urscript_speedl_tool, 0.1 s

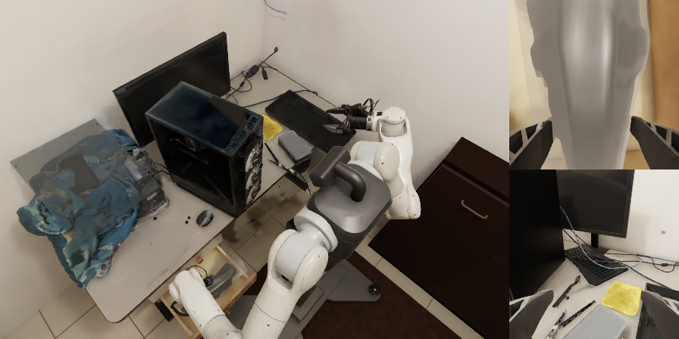R 304 935 872, -93 23 29, 30 0 95, 82. L -223 1307 249, 0 100 1, 61 1 -80, 64. Camera 1194, 1 83 56, 100 -1 0

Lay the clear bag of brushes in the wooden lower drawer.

speedl(in_tool([0.000, 0.000, 0.000, 0.00, 0.00, 0.00]), a=5) # right
rq_move(0) # right
speedl(in_tool([0.004, -0.004, 0.054, 0.00, 0.00, 0.00]), a=5) # left
rq_move(184) # left
